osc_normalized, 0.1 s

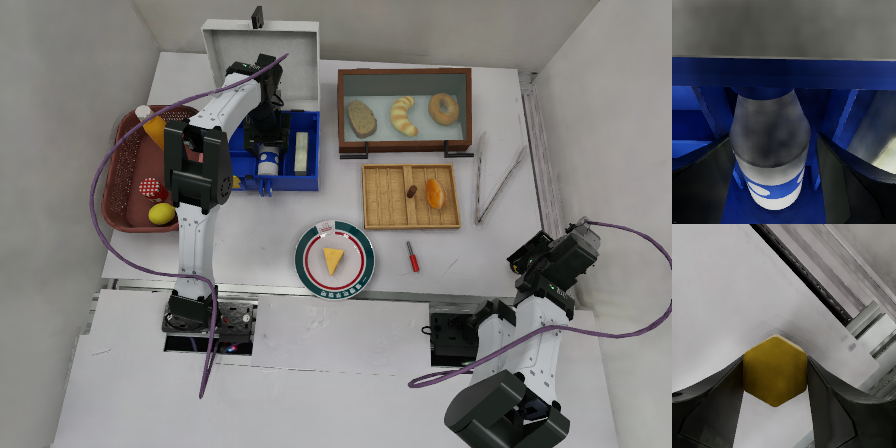R 165 -447 53, 52 -50 -69, -69 -72 0, 48. L 432 211 33, 4 0 -100, 4 -100 0, 59. Camera -26 25 839, 31 0 -95, 5 -100 2

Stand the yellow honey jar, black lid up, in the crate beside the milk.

[-0.006, 0.013, 0.013, 0.022, 0.012, 0.000, 0.89, -0.013, 0.002, 0.014, -0.001, 0.013, -0.011, -0.54]
